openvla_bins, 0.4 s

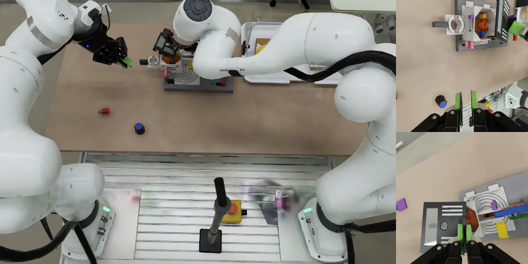R -72 -299 1095, -21 1 98, 91 38 19, 7. L -235 -226 1021, 56 37 74, 83 -27 -49, 18. Camera 1051, 0 -42 -91

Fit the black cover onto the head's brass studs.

125 131 132 138 148 102 0 123 131 128 128 114 133 51
